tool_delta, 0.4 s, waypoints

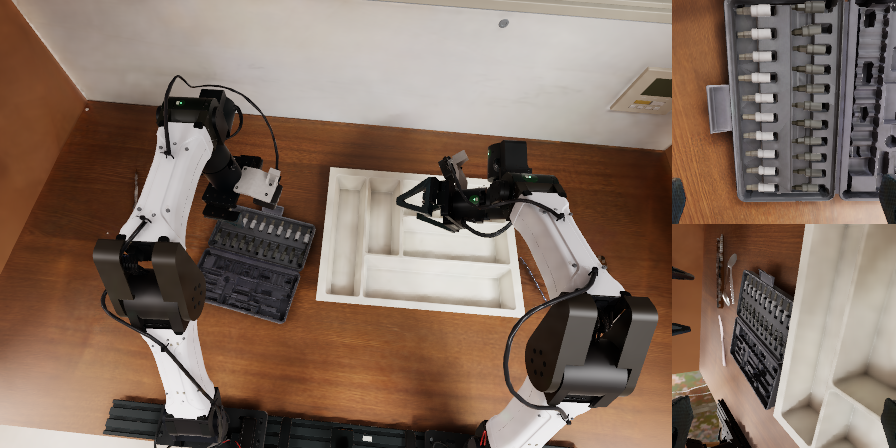R 162 666 348, -81 55 21, 58 81 10, 93. L -168 683 364, 18 98 -5, -26 0 -97, 93. Camera 845, 2 90 43, 100 -2 0

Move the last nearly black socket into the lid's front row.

R500500500500500500500 L506500503499503500501
